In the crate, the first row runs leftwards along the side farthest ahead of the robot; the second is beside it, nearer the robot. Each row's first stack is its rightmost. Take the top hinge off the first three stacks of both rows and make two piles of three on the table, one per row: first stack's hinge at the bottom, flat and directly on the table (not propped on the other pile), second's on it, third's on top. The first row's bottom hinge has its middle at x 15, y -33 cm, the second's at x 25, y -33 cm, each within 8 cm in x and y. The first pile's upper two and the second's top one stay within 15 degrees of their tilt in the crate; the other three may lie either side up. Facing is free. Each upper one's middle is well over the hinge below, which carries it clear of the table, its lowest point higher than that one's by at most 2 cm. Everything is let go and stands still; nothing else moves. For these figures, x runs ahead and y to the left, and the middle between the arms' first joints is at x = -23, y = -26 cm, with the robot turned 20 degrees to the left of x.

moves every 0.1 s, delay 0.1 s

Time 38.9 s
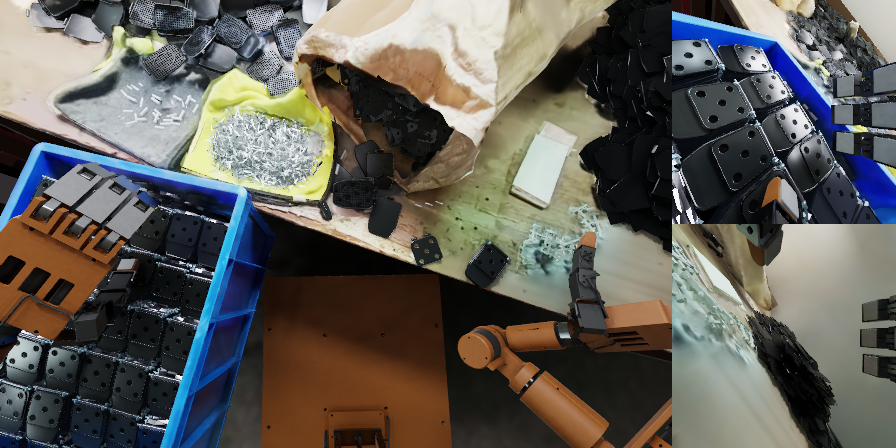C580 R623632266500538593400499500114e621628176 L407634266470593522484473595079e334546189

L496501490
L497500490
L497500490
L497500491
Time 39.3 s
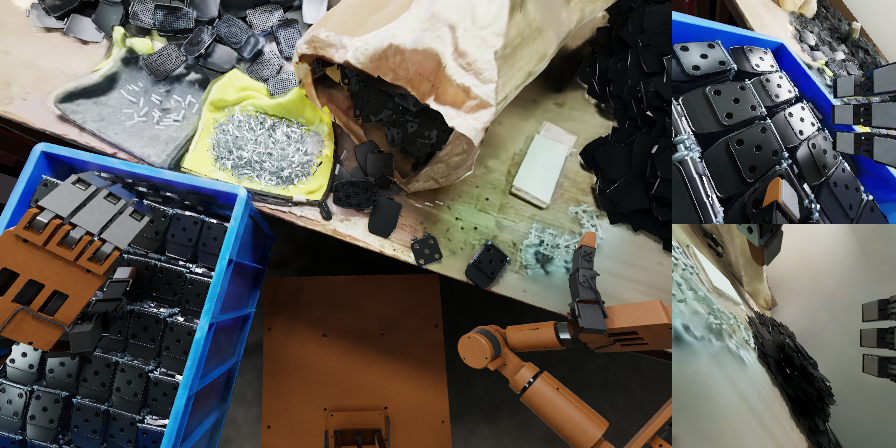C580 R623632266500538593400499500114e621628176 L406635262470593522484473595079e333544187

L498495495
L499490499
L503493511497500505500
L507498523494500510500
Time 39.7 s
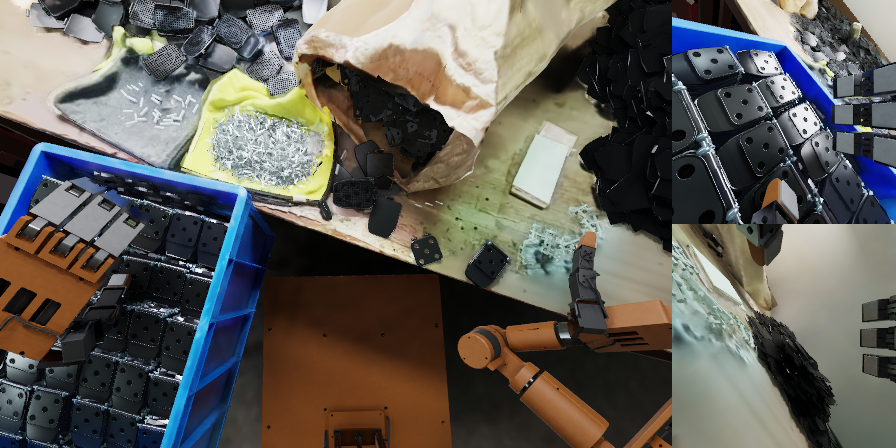C580 R623632266500538593400499500114e621628176 L406633261466592519486475596079e333542185

L508498527493500511506
L508498525493499510506
L505498514496499506500
L502500503
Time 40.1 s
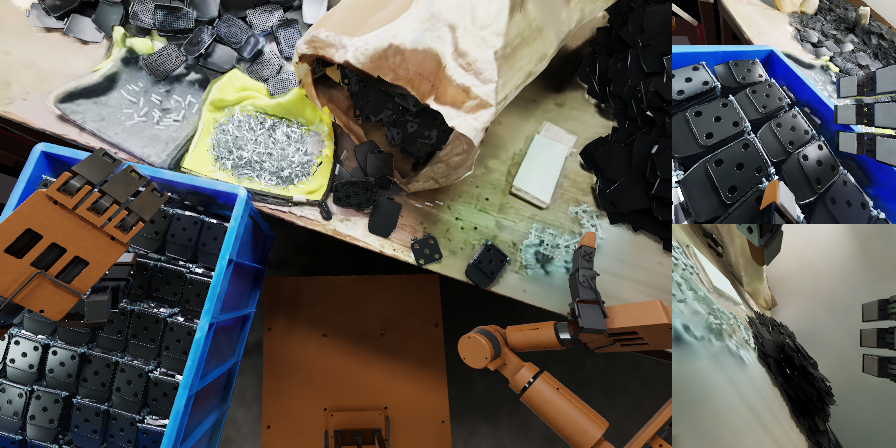C580 R623632266500538593400499500114e621628176 L408632271455589511487482597084e333541184

hold
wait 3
L500504504499501500500
L500508509497501501500
L499508508
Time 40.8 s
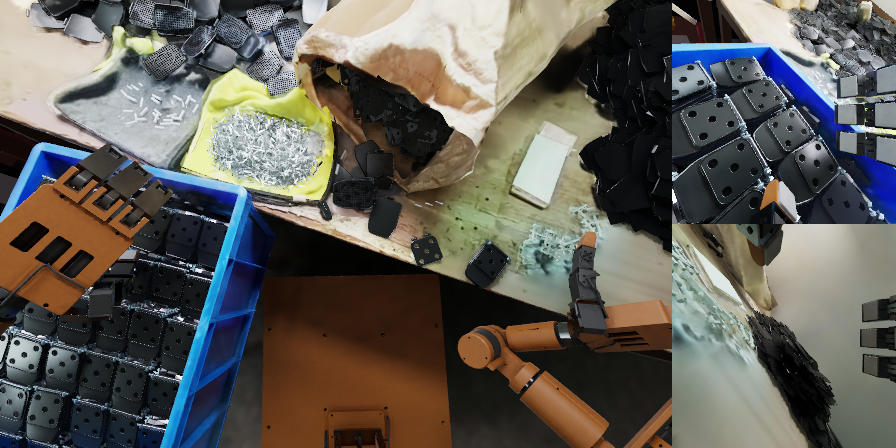C580 R623632266500538593400499500114e621628176 L408634272454588509489484598084e333542186

L500505506
L501504504
L501504504
L501504503499500500495
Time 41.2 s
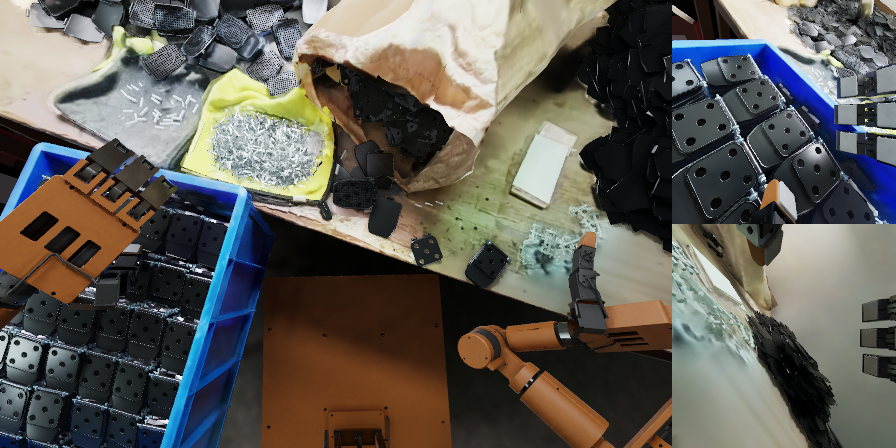C580 R623632266500538593400499500114e621628176 L409636274455589509489484598084e334544188

L500505501499500500495
L499503500
hold
L498500501
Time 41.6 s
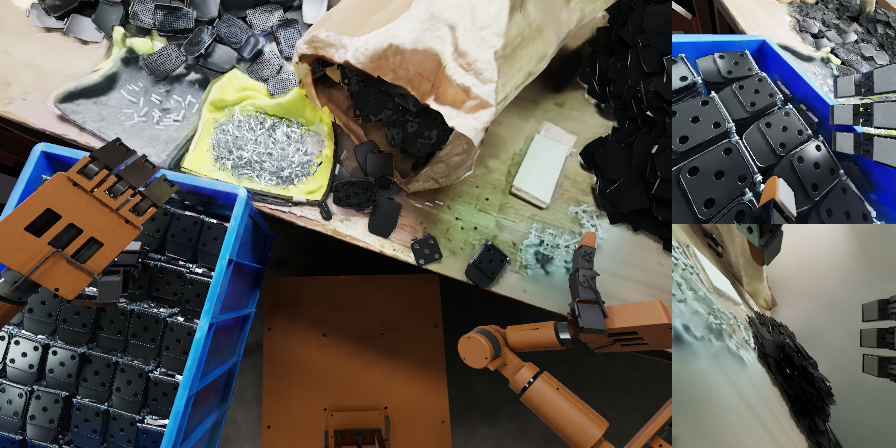C580 R623632266500538593400499500114e621628176 L410636275456589508488485598078e334545189

hold
hold
hold
hold
